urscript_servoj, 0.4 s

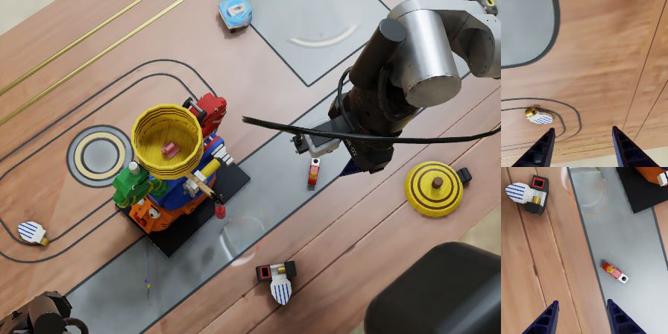R joints -90 -80 54 -110 -114 86 -109, 348 -157 194, 5 35 -93, 97 -24 -4, 41. L joints -52 85 -40 -107 67 68 -128, 490 360 97, 47 8 -88, 3 99 11, 50. Camera 142 183 1201, 26 -21 -94, -63 -78 0
servoj([-1.5677, -1.3884, 0.9369, -1.9159, -1.9909, 1.4933, -1.8952]) # right
rq_move(153) # right
servoj([-0.9070, 1.4792, -0.6932, -1.8656, 1.1703, 1.1830, -2.2321]) # left
rq_move(132) # left

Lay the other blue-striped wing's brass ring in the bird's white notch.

servoj([-1.5551, -1.4742, 0.9122, -1.8449, -2.0463, 1.4954, -1.8166]) # right
rq_move(156) # right
servoj([-1.0210, 1.1947, -0.7177, -1.6363, 1.0058, 1.3289, -2.3886]) # left
rq_move(131) # left
